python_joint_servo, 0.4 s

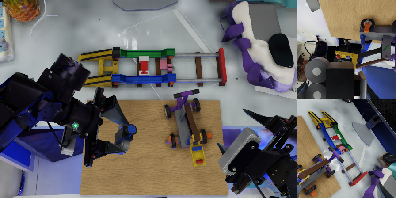R joints 71 24 48 -49 36 -24, 160 -175 280, 78 49 -39, 62 -53 58, 77. L joints -38 80 75 -64 39 -133, 172 40 206, -19 -67 -71, 98 -9 -18, 59. Camera -5 -2 855, 37 -2 -93, -4 -100 1
right.servo_j([1.234, 0.418, 0.842, -0.864, 0.622, -0.418])
right.gripper.move(0.077)
left.servo_j([-0.666, 1.401, 1.305, -1.124, 0.679, -2.320])
left.gripper.move(0.059)

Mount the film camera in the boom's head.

right.servo_j([1.189, 0.515, 0.734, -0.530, 0.428, -0.663])
right.gripper.move(0.078)
left.servo_j([-0.544, 1.321, 1.247, -1.078, 0.905, -2.454])
left.gripper.move(0.018)
